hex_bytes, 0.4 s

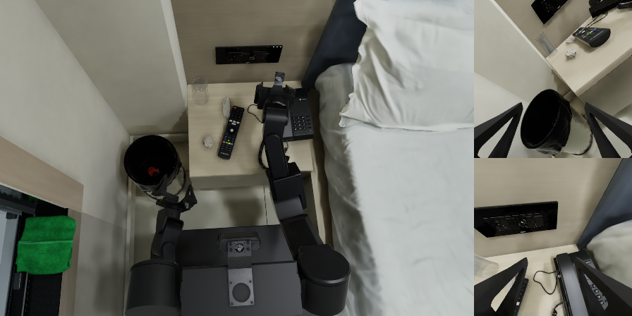R 163 967 563, 9 46 88, 99 1 -10, 76. L -159 1146 278, 9 19 98, 77 61 -19, 99. Camera 1548, 4 95 31, 100 -4 0

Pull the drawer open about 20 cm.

8008008008008008003C6804A5384766672D33B000
